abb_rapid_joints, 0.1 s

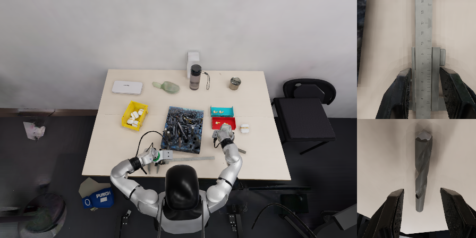R joints -87 -54 90 41 3 41 80, 309 -306 42, -16 -30 -94, 89 -45 -1, 37. L joints -75 65 -74 -20 -37 45 -42, 241 89 15, 0 -37 -93, -100 1 0, 29. Camera -29 12 1076, 45 -2 -89, -6 -100 -1
T_ROB_R: MoveAbsJ [-87.4,-53.7,89.9,41.2,3.4,40.6,80.1], vmax, fine, tool0;
T_ROB_R: g_MoveTo 37.3;
T_ROB_L: MoveAbsJ [-74.6,65.3,-73.8,-19.6,-36.8,45.1,-42.2], vmax, fine, tool0;
T_ROB_L: g_MoveTo 29.3;

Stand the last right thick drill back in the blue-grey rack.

T_ROB_R: MoveAbsJ [-85.6,-50.5,89.4,46.0,3.9,39.3,78.4], vmax, fine, tool0;
T_ROB_R: g_MoveTo 37.7;
T_ROB_L: g_MoveTo 0.0;
